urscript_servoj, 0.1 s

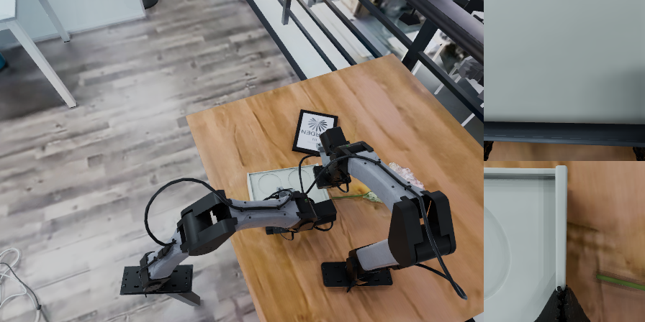R joints 14 84 55 -51 1 6, 272 -234 88, 18 2 -98, 12 -99 0, 3. L joints -75 127 97 -60 -19 -81, 163 -96 38, 31 8 -95, 10 -99 -5, 94. Camera -143 29 952, 51 0 -86, -2 -100 -2
servoj([0.2454, 1.4662, 0.9675, -0.8872, 0.0186, 0.1086]) # right
rq_move(247) # right
servoj([-1.3088, 2.2165, 1.6948, -1.0430, -0.3273, -1.4131]) # left
rq_move(0) # left

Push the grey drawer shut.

servoj([0.2436, 1.4772, 0.9778, -0.9126, 0.0153, 0.1047]) # right
rq_move(255) # right
servoj([-1.3022, 2.2088, 1.6990, -1.0262, -0.3395, -1.4163]) # left
